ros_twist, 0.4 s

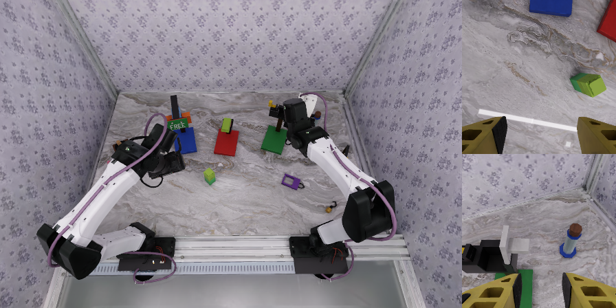R 416 -251 234, 81 -30 -50, -35 -94 0, 29. L 222 204 204, 39 -5 -92, 25 -95 16, 54. Camera -169 -1 957, 50 0 -86, 0 -100 -1

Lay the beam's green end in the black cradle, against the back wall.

right_twist: {linear: {x: 0.000, y: 0.000, z: 0.000}, angular: {x: 0.00, y: 0.00, z: 0.00}}
right_gripper: {position: 0.030}
left_twist: {linear: {x: 0.032, y: -0.104, z: -0.024}, angular: {x: 0.00, y: 0.21, z: 0.23}}
left_gripper: {position: 0.054}
